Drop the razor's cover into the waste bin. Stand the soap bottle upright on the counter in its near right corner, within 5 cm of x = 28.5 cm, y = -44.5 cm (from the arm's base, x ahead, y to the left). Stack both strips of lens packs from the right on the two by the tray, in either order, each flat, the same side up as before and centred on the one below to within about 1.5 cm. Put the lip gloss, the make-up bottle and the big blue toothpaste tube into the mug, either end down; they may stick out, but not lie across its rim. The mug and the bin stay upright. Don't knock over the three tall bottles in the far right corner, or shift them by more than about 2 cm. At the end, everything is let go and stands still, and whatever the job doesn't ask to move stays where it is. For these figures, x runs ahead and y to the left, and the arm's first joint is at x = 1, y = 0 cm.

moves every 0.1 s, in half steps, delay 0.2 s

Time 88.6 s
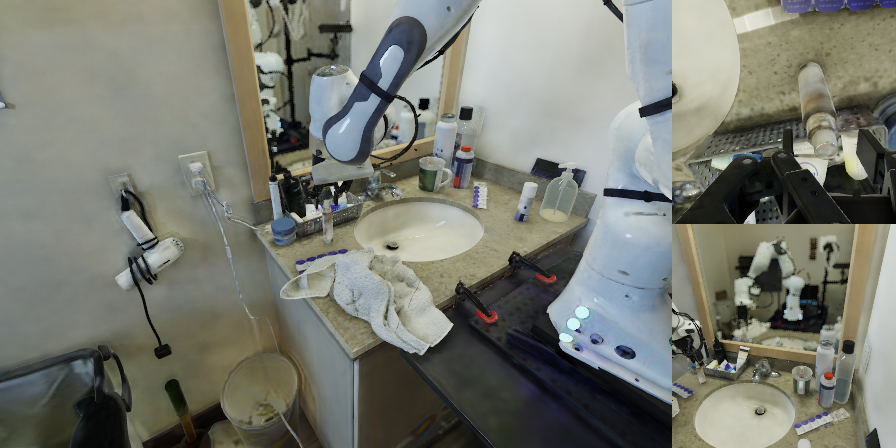C532 R490605443492597525405500470050e568473371

hold
R501500499500500500460
R501500499500500500460
R501500499500500500460
R501500499500500500463
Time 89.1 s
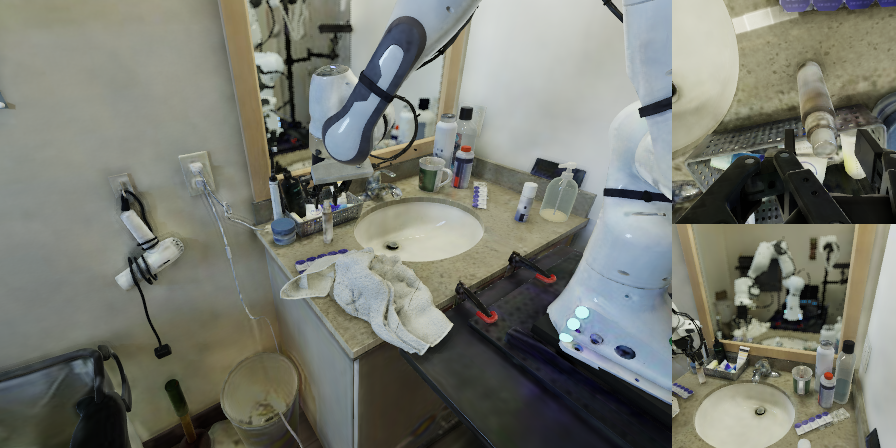C532 R490605443492597525405500470043e568473371

R501500499500500500473
R501500499500500500478
R501500499500500500479
R501500499500500500479
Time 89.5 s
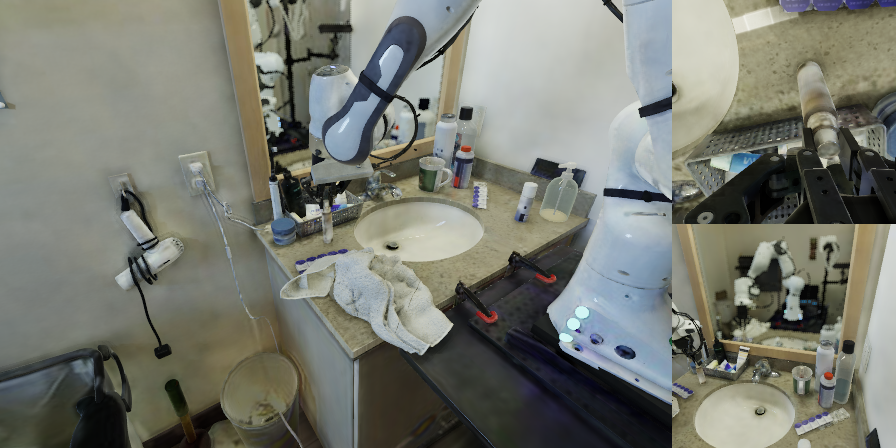C532 R490605443492597525405500470022e568472371

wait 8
R508478503
R516456509
R538426522
R559398533
R581402540
R595416541
R601434538497500497490
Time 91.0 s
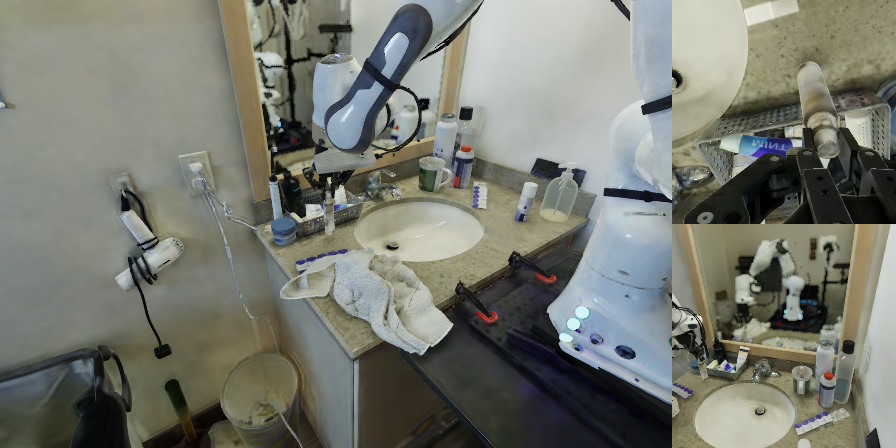C532 R493598448491596525405499470022e572470371

R584456525
R578464524
R576464526499500496490
R583462533
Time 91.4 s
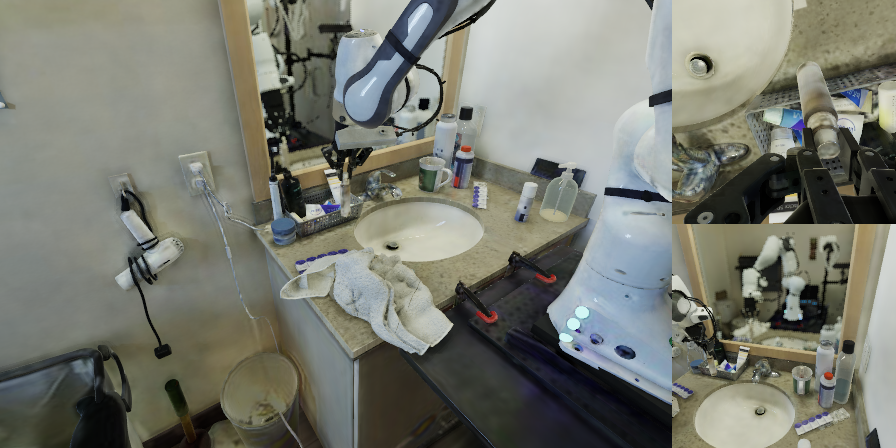C532 R504590456491596525404498471022e581465371

R573464528
R578462530
R580460530
R586458533497500497490
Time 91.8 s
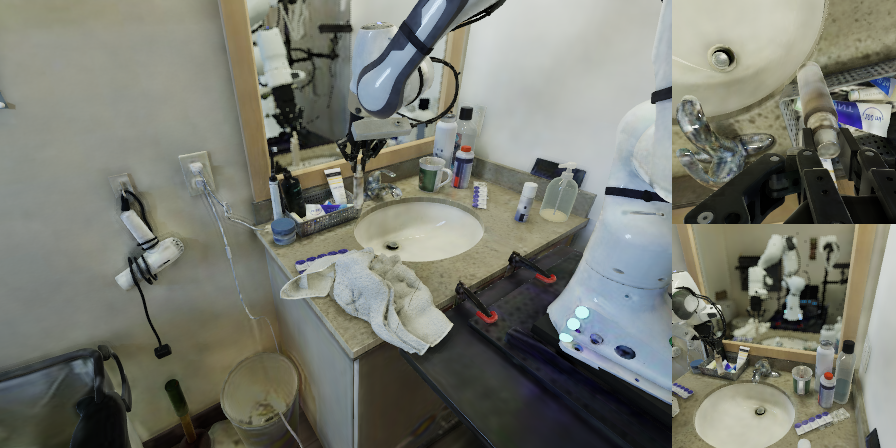C532 R514587462492596525404499472022e586464371

R571462525
R572462527
R573462528499502499490
R580460533
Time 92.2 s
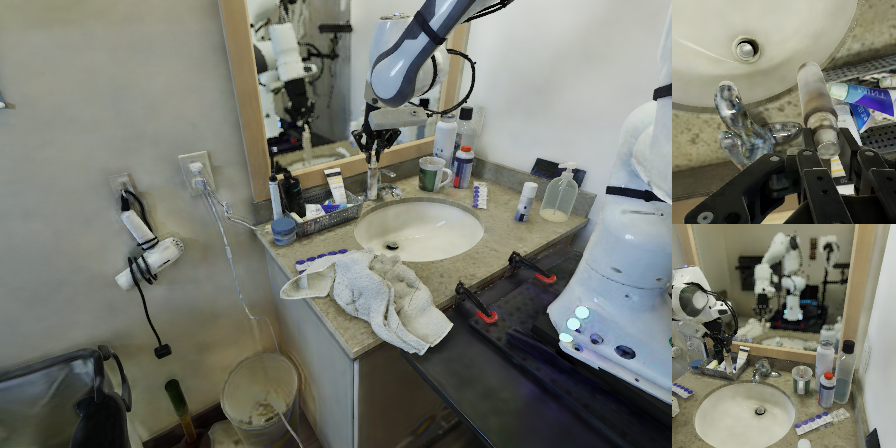C532 R524583468493596526404500472022e591462372

R569464524
R571464525
R572462527
R579460531
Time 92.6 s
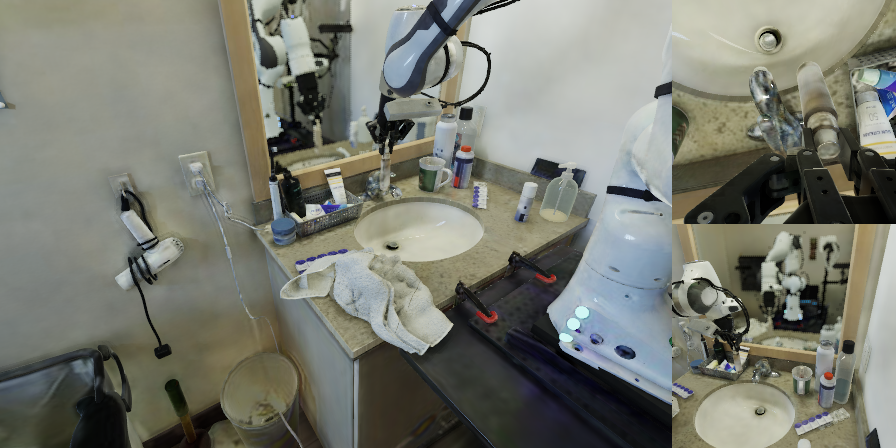C532 R534579475493596527404501473022e595461372

R565464525
R563464529496502501490
R563462535
R570460542
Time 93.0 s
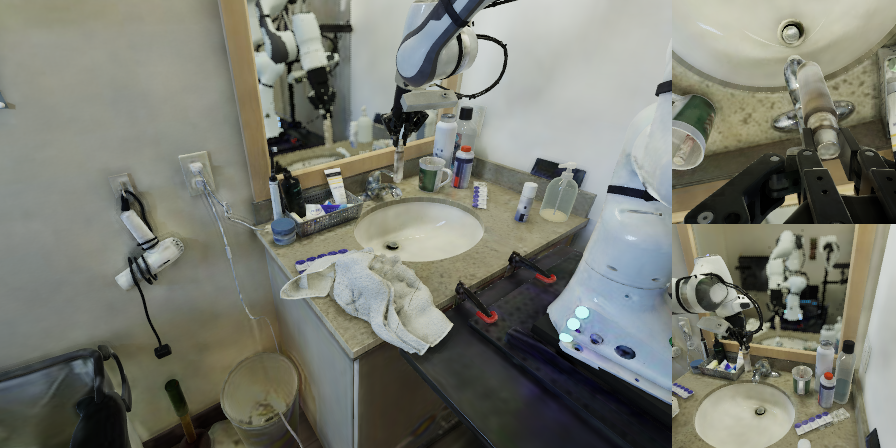C532 R545576481494596527404501473022e599460372

R557464537
R559464542
R558464547497502500490
R563464556
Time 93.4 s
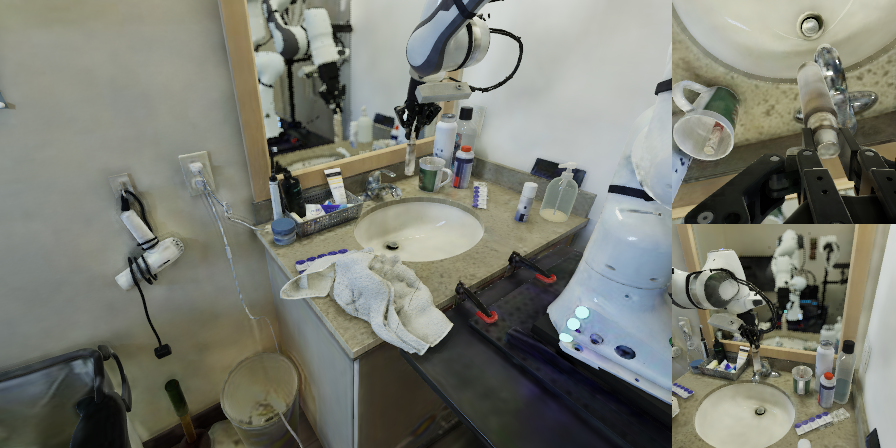C532 R554573487493596526403501474022e601460372

R552470550
R552474555
R552478564496502498490
R557480575
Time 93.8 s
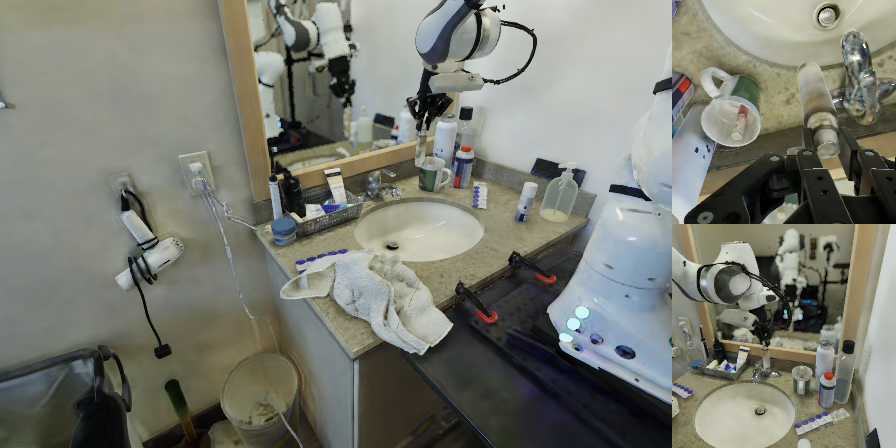C532 R563569494493596527403499475022e602460374

R549484567
R548486572
R547486576496502496490
R549484585
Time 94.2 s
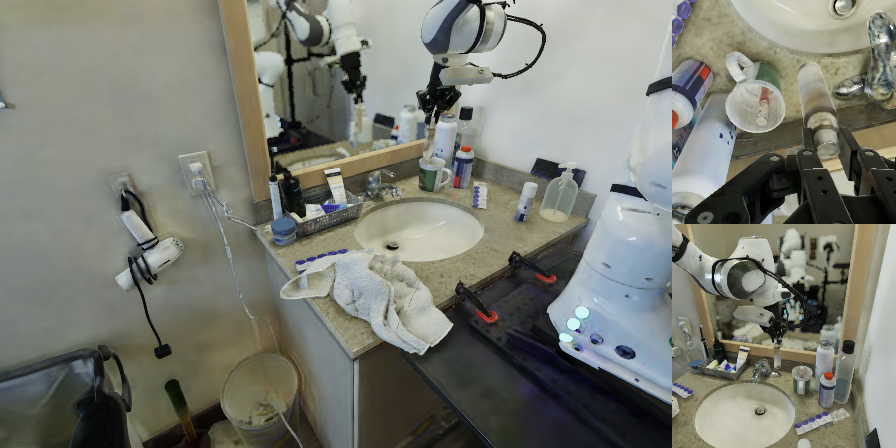C532 R571566502492596526403499476022e601462377

R541486573
R541490573499502496490
R537494569
R533494564
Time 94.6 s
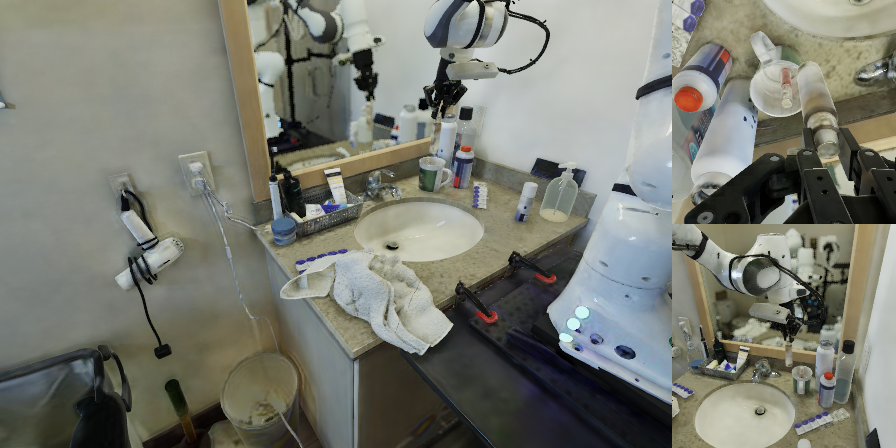C532 R579565511493596526403499477022e597464383

R529494560
R523494552496502498490
R512494538
R506502527
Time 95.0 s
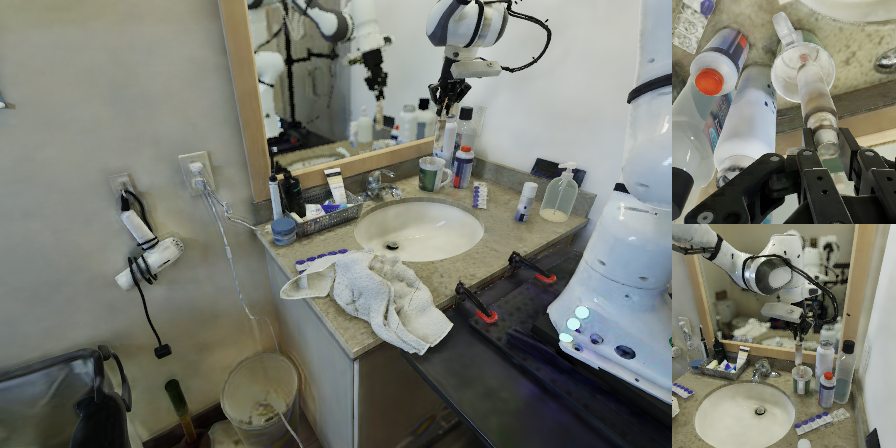C532 R584565519494596526403500478022e595468388

R500508518
R501512516
R501512516
R502510517
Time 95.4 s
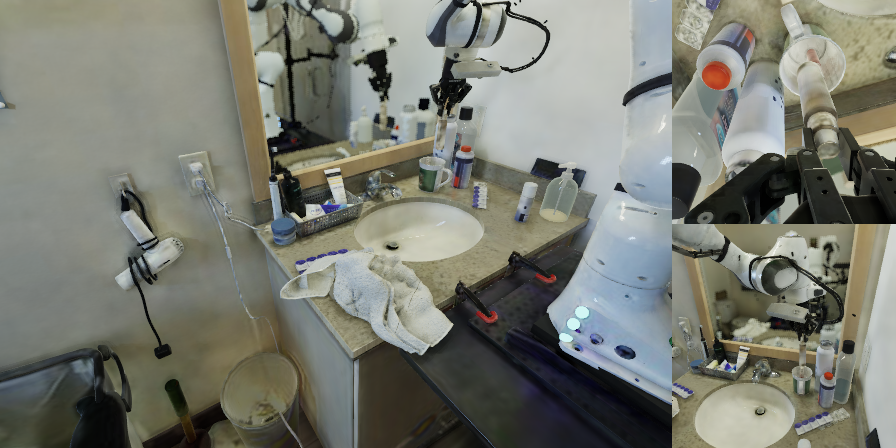C532 R586566522494596526402500478022e594470391

R502510517
R502508517
R501502516
R499496514e506504510
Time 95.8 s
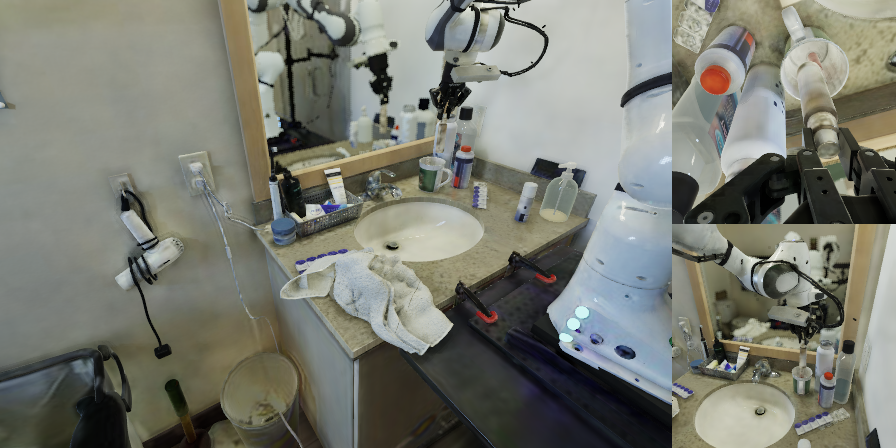C532 R586569522494597525402500478022e593471393

R498492515
R499490514
R504490513
R504488513
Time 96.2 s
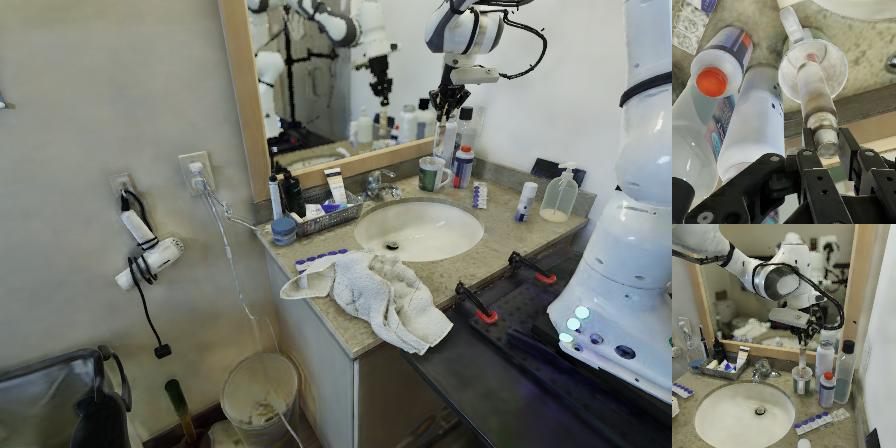C532 R586570523493597524402499478022e593471394

R502490511
R502490511
R502490511
R504490510
R504490510
R504490510
R505492509
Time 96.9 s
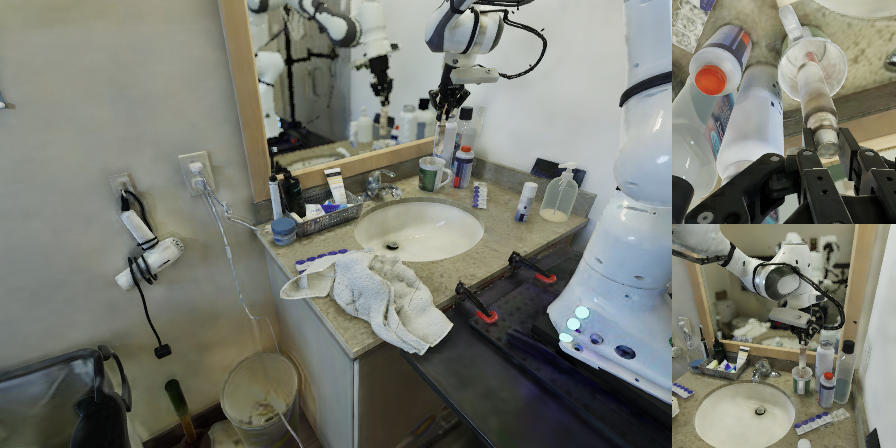C532 R586570523493597524402498478022e594471394

R504494507
R505494506
R504494507
R507510505
R507526505
R508540503
R507550505
R504556504
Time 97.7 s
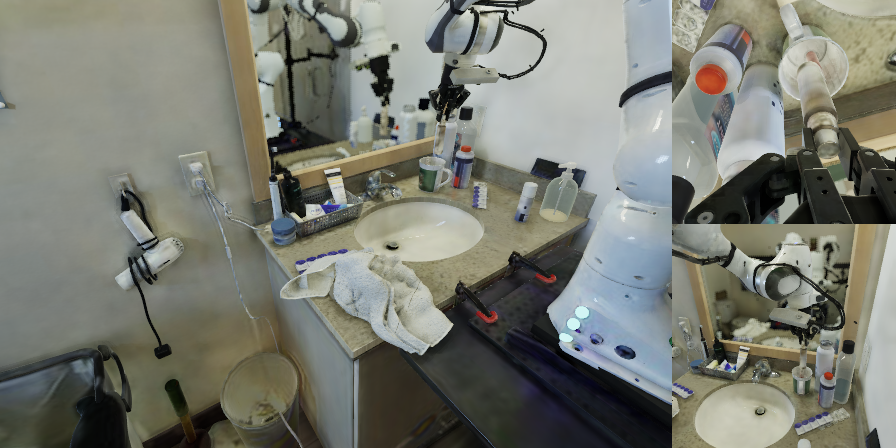C532 R586571524493597524402499478022e594472395

R501556504
R501558507
R501558507
R501558510
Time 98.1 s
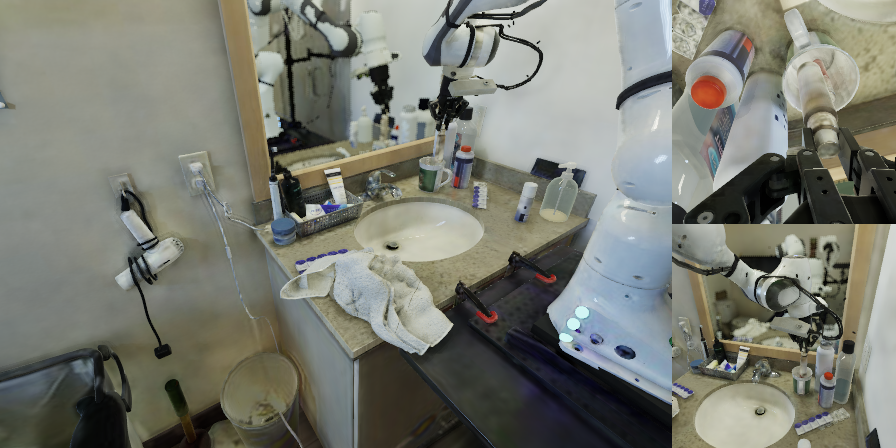C532 R587579524495597524402500478022e592474397

R501556513
R501556513
R501556516
R499538514
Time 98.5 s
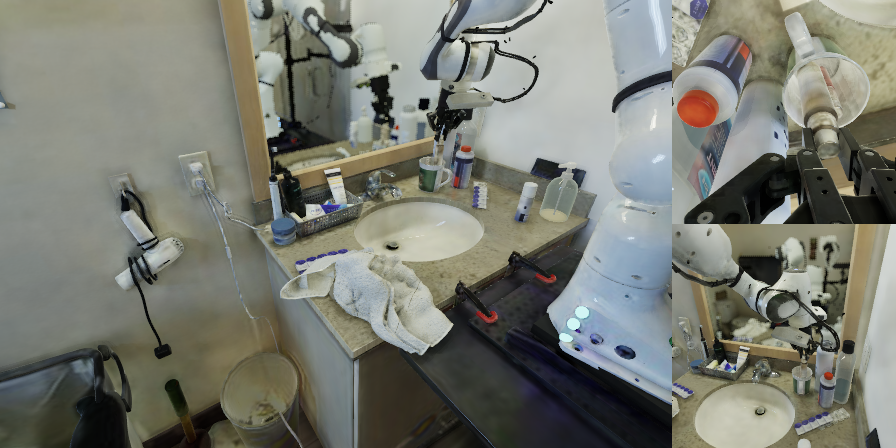C532 R587588524495597524402500478022e591477401

R501534516
R499530517
R498528518
R498520518
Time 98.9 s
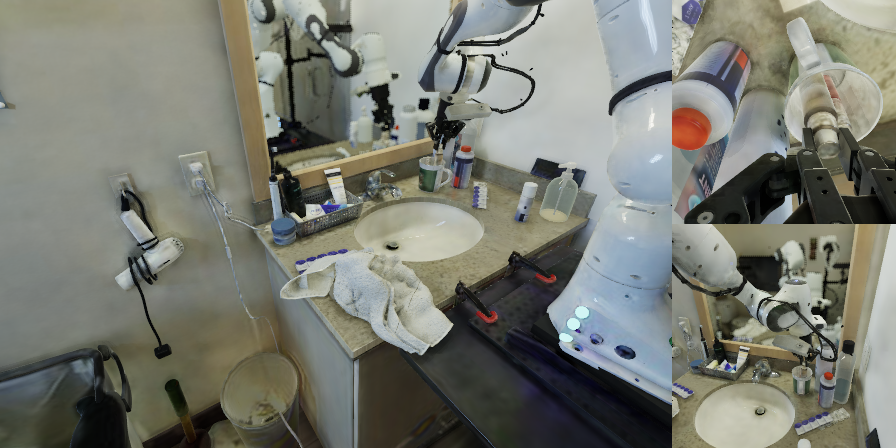C532 R587596524495597523402500478022e589480404

R498518518
R498514518
R496514517
R499516517
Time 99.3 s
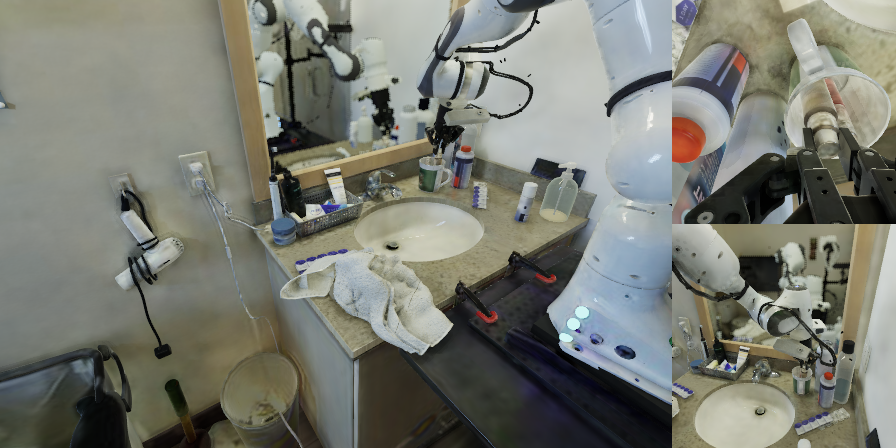C532 R587599525495597523402500478022e589482406

R499518517
R499516517
R498510515
R498504515
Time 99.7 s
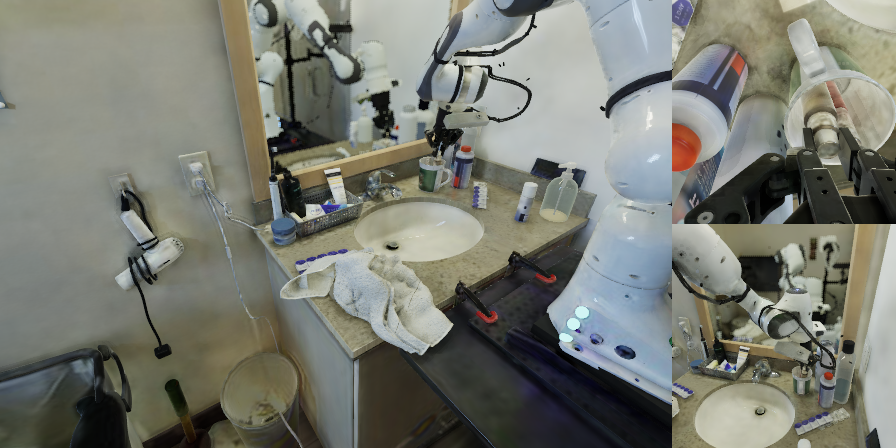C532 R587602525495597523402500478022e589484407

R498500513
R498498513
R498498513
R498498513
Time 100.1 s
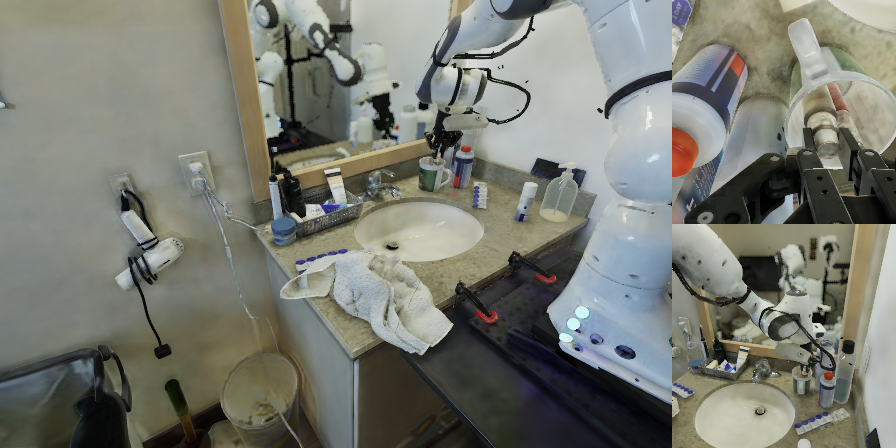C532 R587603526495597523402500478022e589484407

R498498513
R498498513
R499498511
R500500508
R500500503
hold
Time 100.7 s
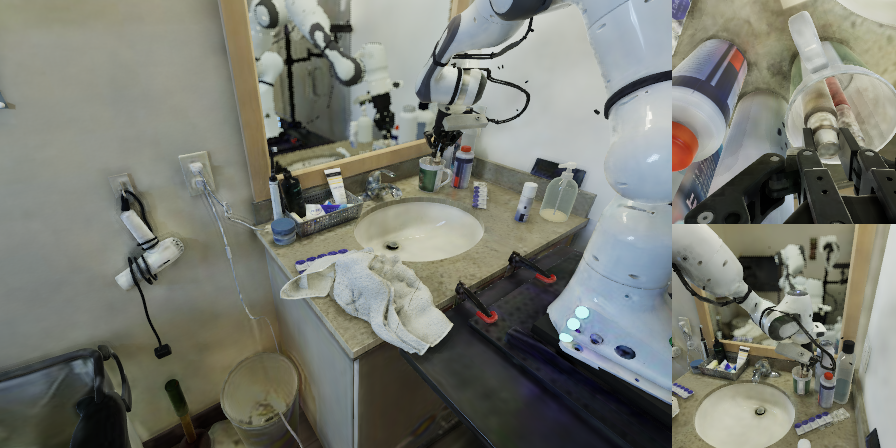C532 R587603527494597524402500478022e589485408

hold
hold
R499500499501500499515
R499500499501500499515
R499500499500500500515
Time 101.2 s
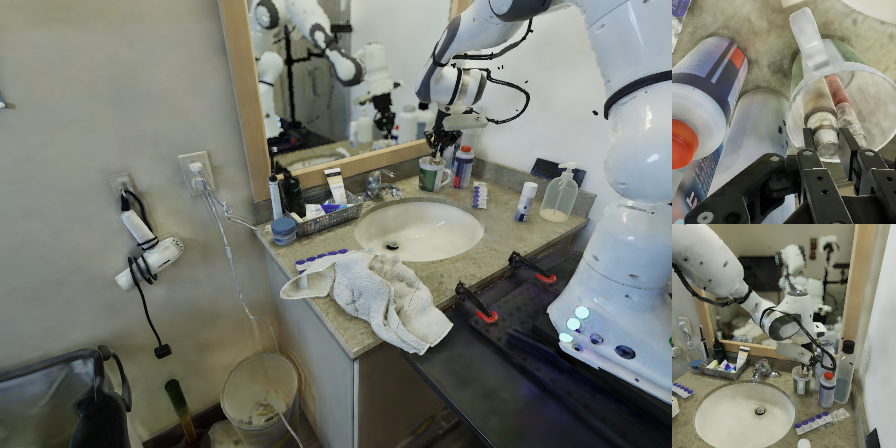C532 R587603527494597525402500478022e588485408

R500502497500500500507
R499502496
R499502496
R500502494
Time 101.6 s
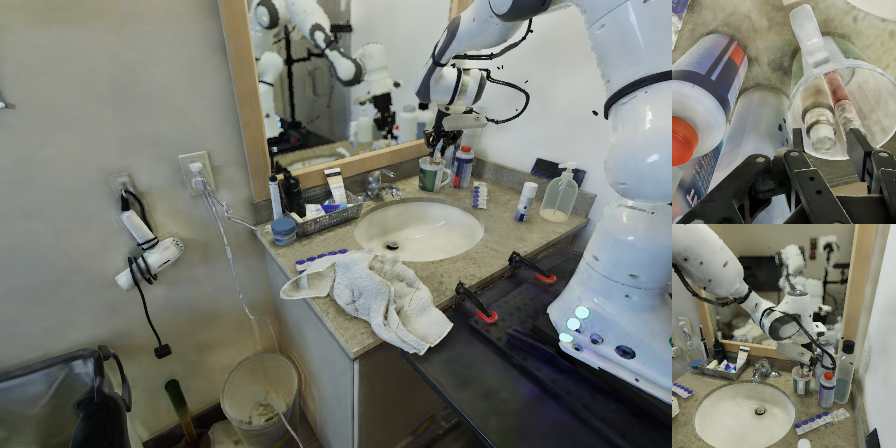C532 R587603528494597525402500478037e588485408

R500502494
R500502494
R500502494
R500502494
R500502494
R500502494
R500502494
R500502494
R502502496
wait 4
R500476492500500500526
R502454485500502500526
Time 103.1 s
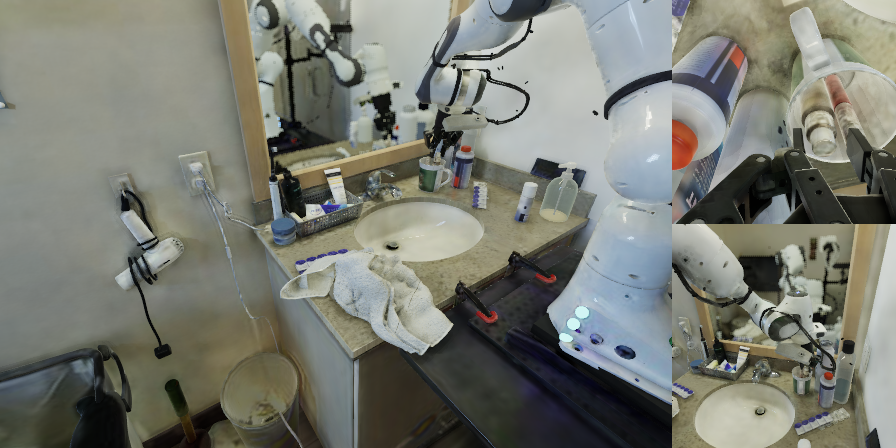C532 R587603527494597525402500478036e588485408

R497424454496510498524
R495400422490520498514
R507416394483528499505
R524442380479534500500
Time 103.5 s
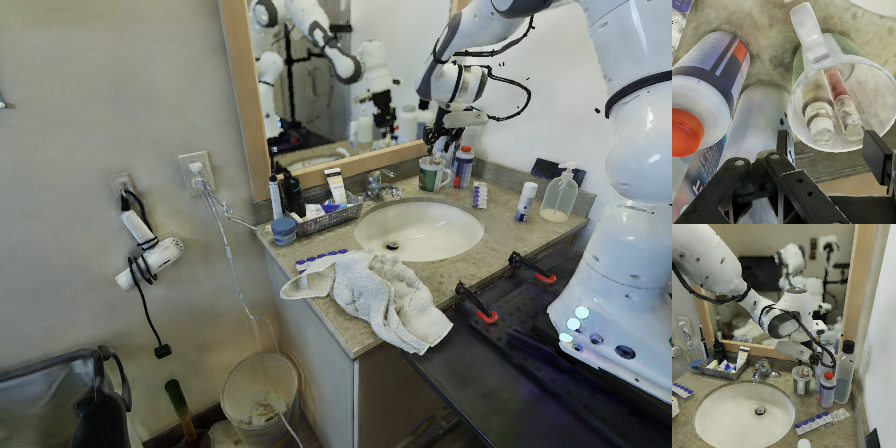C532 R587599527495596526402501480060e588483406

R542468379479534500500
R562490389479536500500
R570502395479536500500
R572506401479534500500
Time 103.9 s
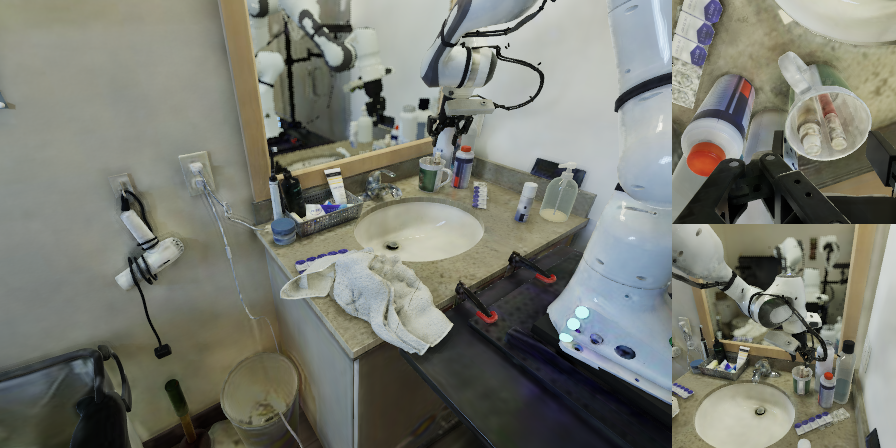C532 R589591515498598521400499495063e589475396

R555500421483526499500
R554504428484526501500
R556510431484528501500
R565518429483530499500
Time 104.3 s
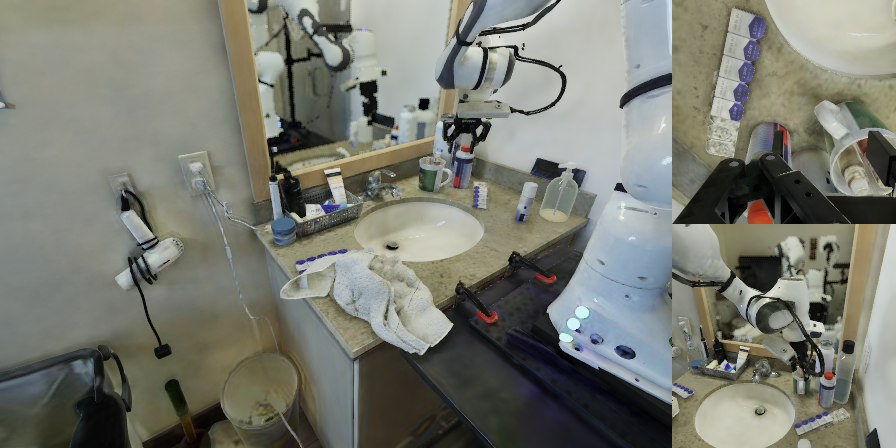C532 R599594504500599513400498510063e592471393

R553514439484526501500
R549526456484524501500
R546536470486522502500
R545542481489522502500
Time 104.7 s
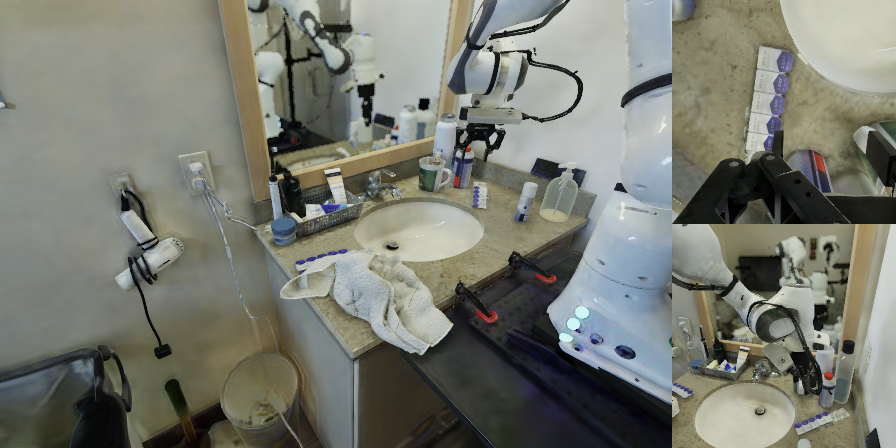C532 R608598497501600508402499522063e594470393

R542548490489520502500
R527536494490514501500
R518532505492510500500
R510526515494508500500
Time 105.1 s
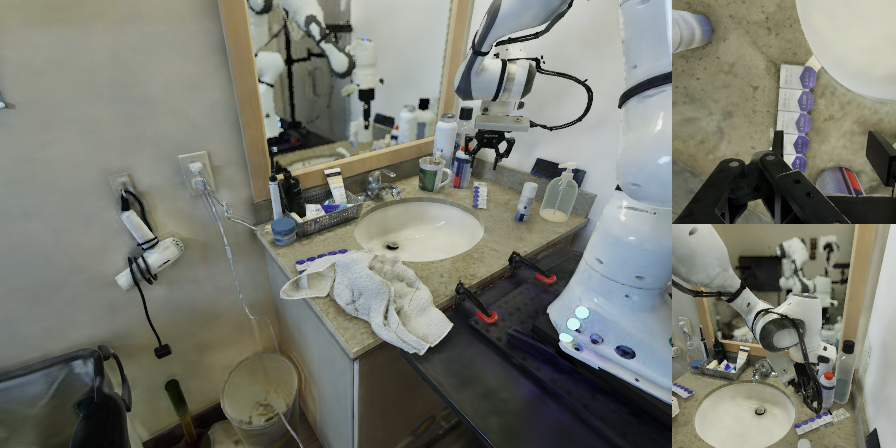C532 R615604493500600504405499531063e594472395

R507524520496506501500
R507522520496506501500
R510520520
R510518520
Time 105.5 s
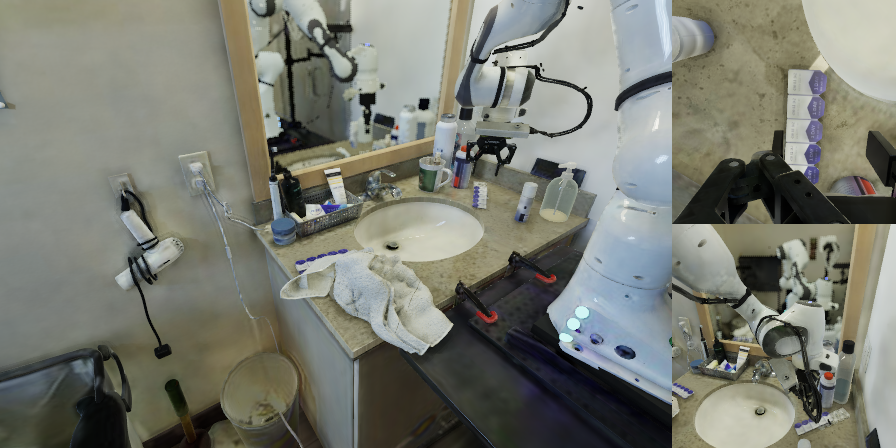C532 R617608493500600502406500534063e594474398

R509518519
R509516519
R506514516
R505508514
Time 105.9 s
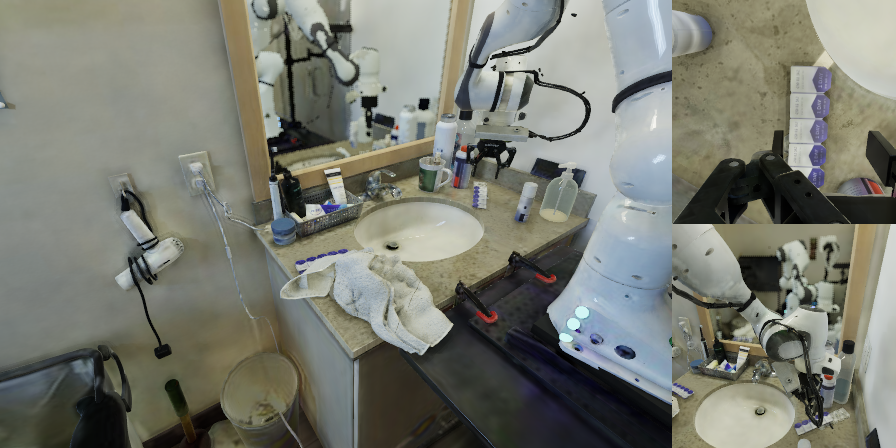C532 R618611494500600501406500535063e593477401

R504504513
R502500514
R501498513
R501498510
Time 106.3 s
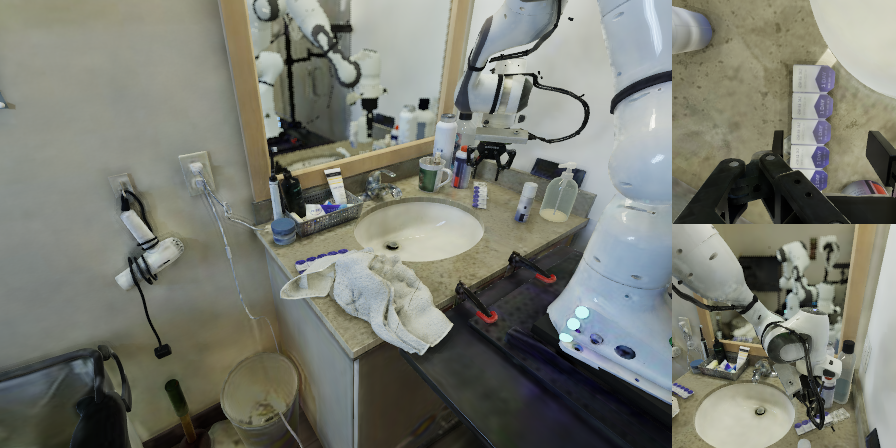C532 R618613495500600501406500535063e593478402

R500500506
R501500504
hold
R501500504
R501500504
R498500504
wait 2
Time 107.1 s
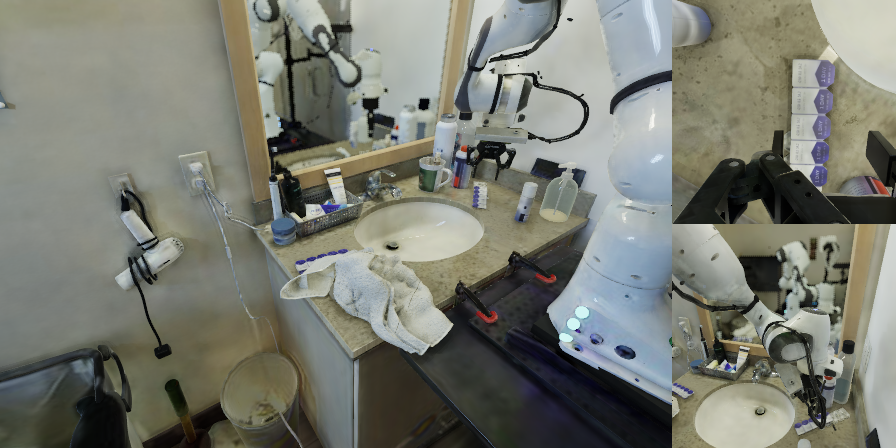C532 R619613496501600501406500535063e593478403

hold
hold
hold
hold
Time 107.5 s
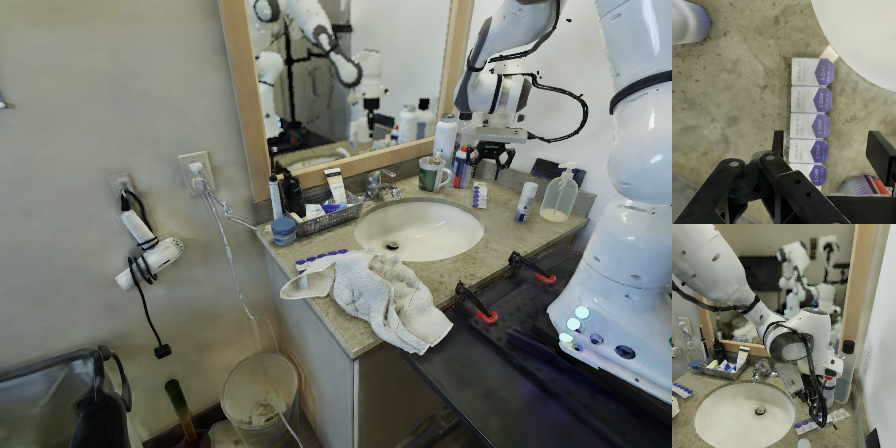C532 R619613496501600501406500535063e593478403

hold
hold
hold
hold
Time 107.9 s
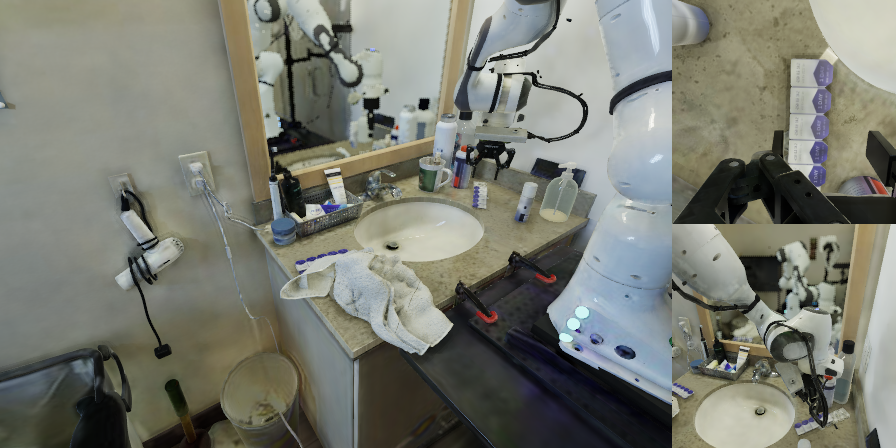C532 R618613496500600500406500535063e593479403

R501520499
R503540500
R503562500
R507574505
R509562508
R509554510504496496500
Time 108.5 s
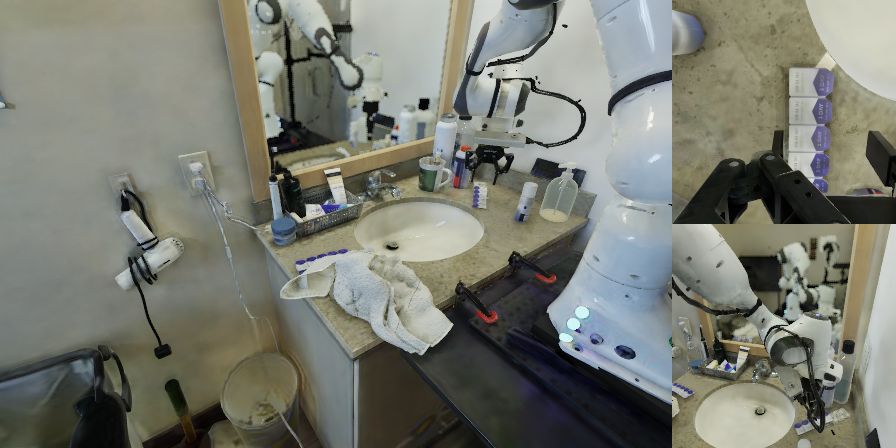C532 R618618495499600498407499537063e593481405

R508544512504496496500
R506538513506498497500
R506526513506498497500
R508522512506498497500
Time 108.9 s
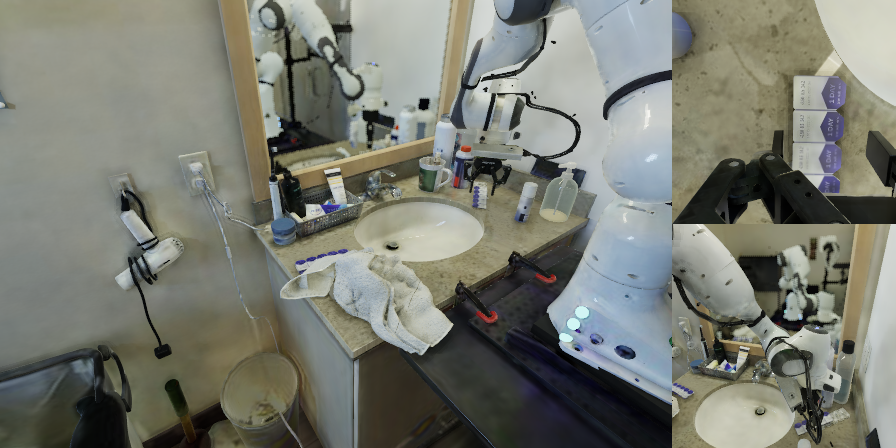C532 R618626494499600497407500536063e592485410

R508518512506498497500
R506518510506498497500
R506520510506496497500
R506520510506496497500
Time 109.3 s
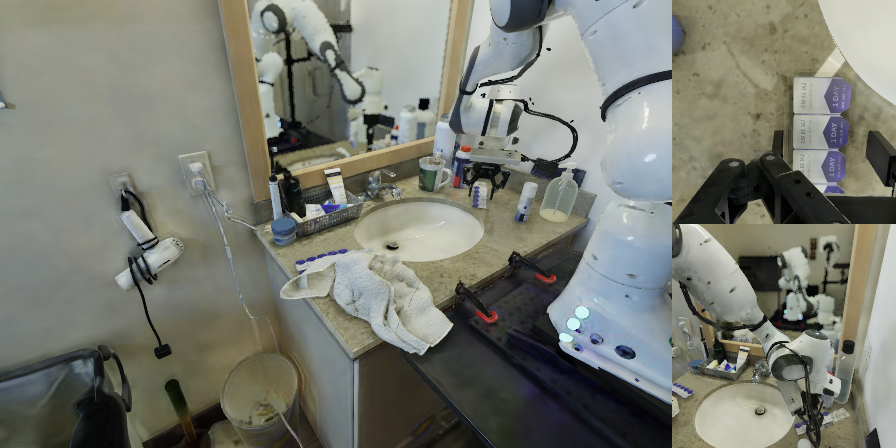C532 R618630495499600497407500537063e592488412

R506522510506498497500
R506516510506498497500
R508510509504498496500
R508504509504498496500
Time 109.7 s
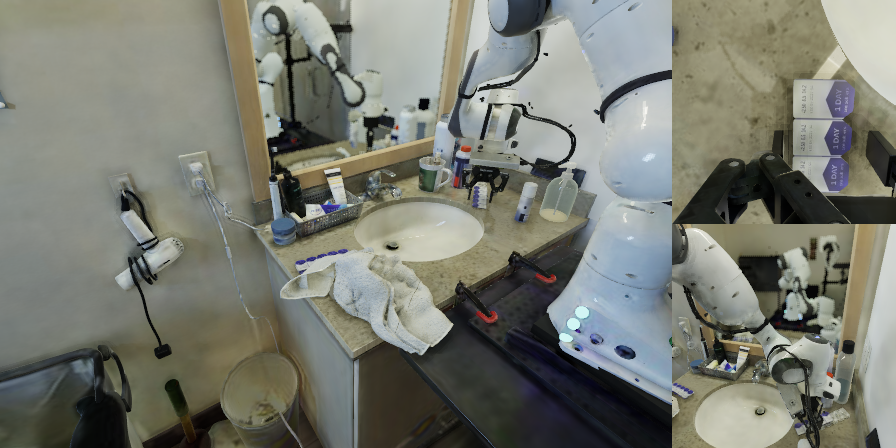C532 R618633495498600497407500536063e592489413

R506500510507498496500
R506498510506498497500
R507498507506498497500
R507498507506498497500
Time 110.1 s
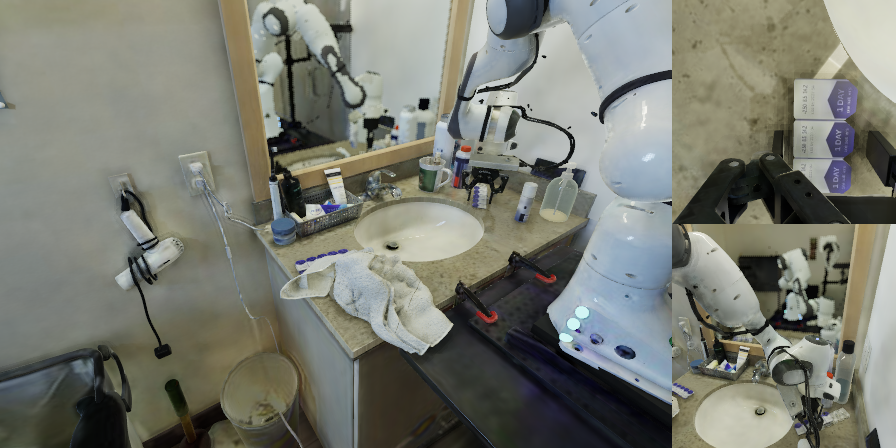C532 R618634495499600497407500536063e591490414

R505498506506498497500
R505498506506498497500
R505498506506498497500
R505498506506498497500
R505498506506498497500
R505500503
R504500499
R504502496
R503502495
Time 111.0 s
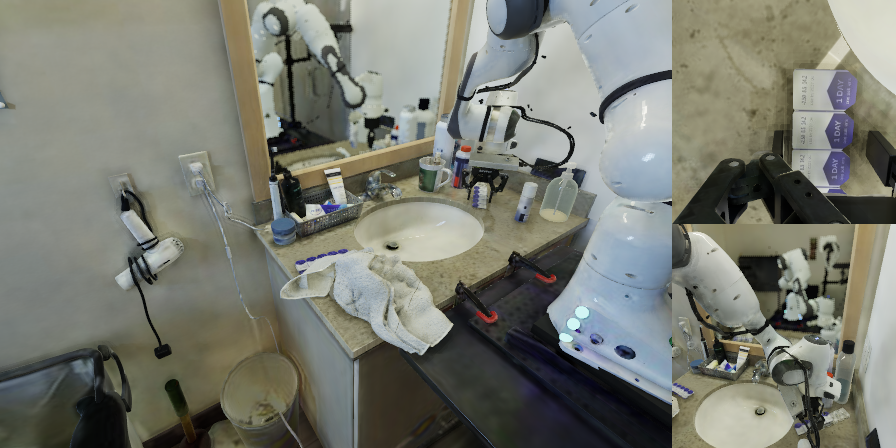C532 R618633496499600499407500536063e591490414

R502502493
R502500493
R500500494
R502500493
R502500493
R502500493
R502500493
R502500493
R500500494
R499498496
hold
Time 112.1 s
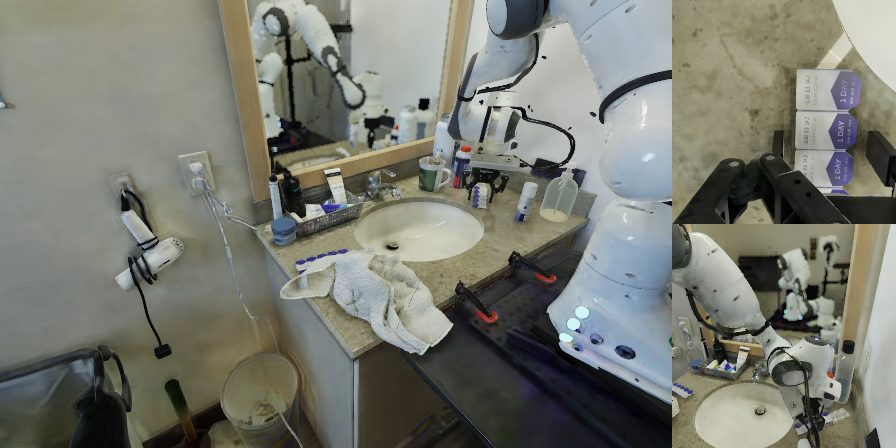C532 R619634496500600500407500536063e592491414

R499496499
R499496499
R499496499500500500460
R499496499500500500460
R499496499500500500460
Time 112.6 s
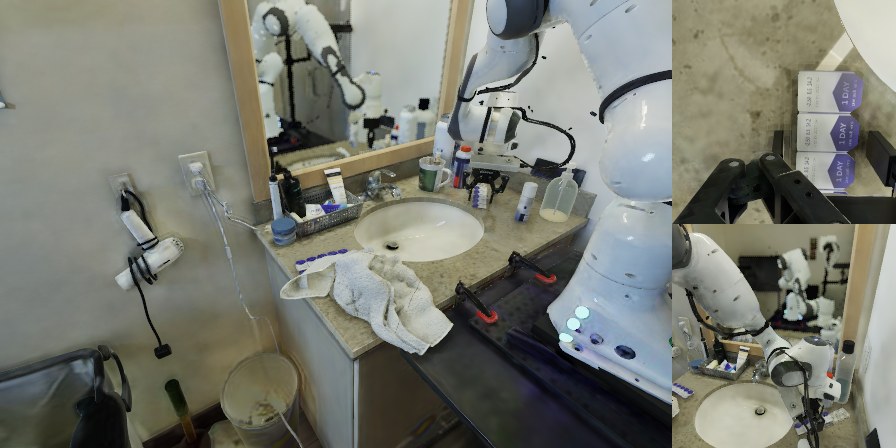C532 R619634496500600500407500536062e592491414

R499496499500500500471
R499496499500500500475
R499496499500500500475
R499496499500500500475
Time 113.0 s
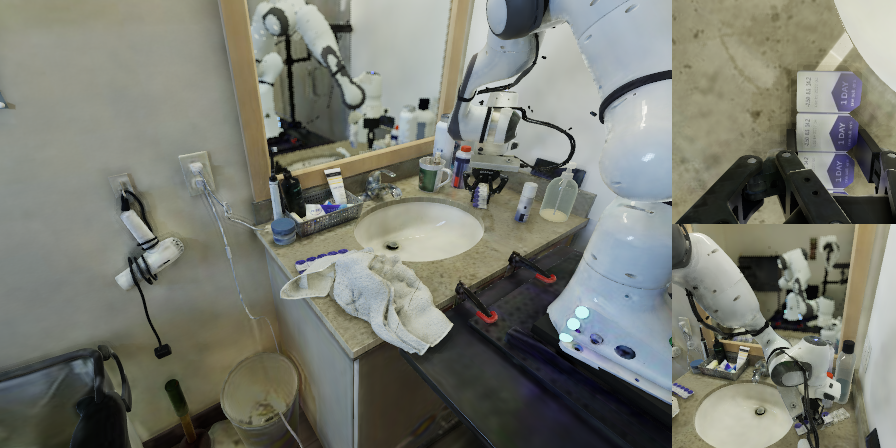C532 R619634496500600500407500536046e592490414

R499496499
R499496499
hold
R499496499
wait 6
R500478500
R500456500
R498430477499490499490
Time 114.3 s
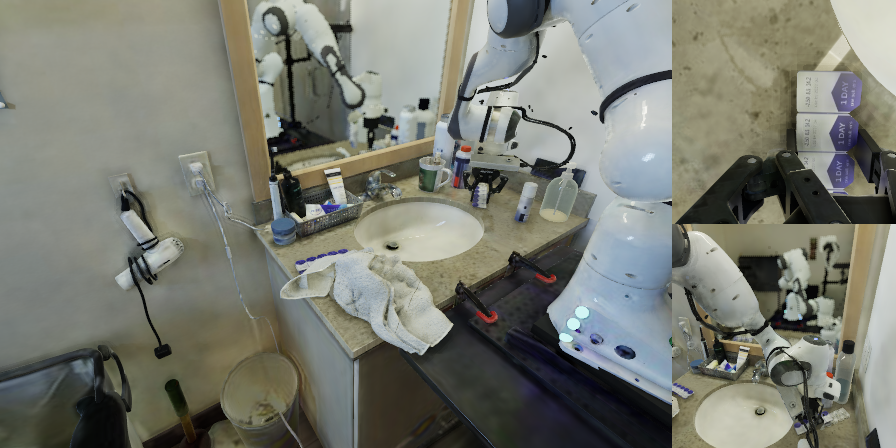C532 R619633496500600500407500536046e591489413

R494410452497482500490
R489424419494472503490
R485444396493464504490
R486466392493464504490
